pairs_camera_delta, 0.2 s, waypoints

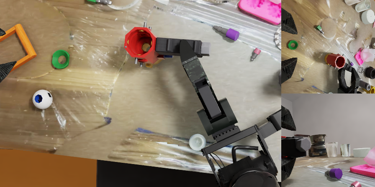R 74 -85 841, -42 -90 12, 15 6 99, 55. L -225 -75 807, 71 -16 69, 39 90 -19, 54. Camera 901, -25 -8 -96

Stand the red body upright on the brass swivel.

R: position x=+2 y=+3 z=+3 rotation rx=-0.1 ry=+0.2 rz=-0.2 grip=+1 | L: position x=+1 y=+1 z=-1 rotation rx=+0.1 ry=-0.1 rz=+0.0 grip=+1
